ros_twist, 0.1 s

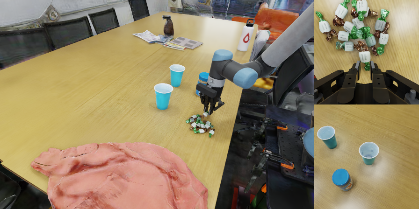R 468 -66 49, 0 0 -100, 97 -22 0, 17. Camera 258 705 628, 45 -67 -59, -81 -58 4

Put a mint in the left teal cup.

twist: {linear: {x: 0.044, y: 0.012, z: 0.058}, angular: {x: 0.00, y: 0.00, z: -0.40}}
gripper: {position: 0.000}
